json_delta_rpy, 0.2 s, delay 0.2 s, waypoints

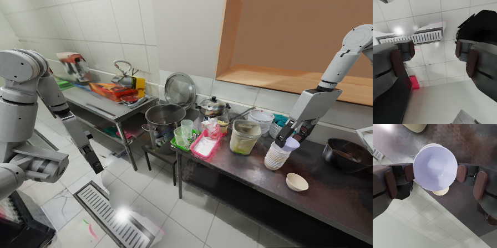R 521 -529 219, 1 0 -100, 22 -98 0, 83. L 443 439 151, -7 -3 -100, -66 -75 7, 102. Base. Camera 56 2 673, 81 -1 -59, -1 -100 1

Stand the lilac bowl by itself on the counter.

{"right": {"position": {"x": -8.6, "y": -5.4, "z": 9.8}, "rotation": {"roll": 0.1, "pitch": 0.0, "yaw": 0.3}, "grip": 0.81}, "left": {"position": {"x": 0.0, "y": -0.1, "z": 0.0}}, "base": {"forward": 0.0, "left": 0.0, "turn_left": 0.1}}
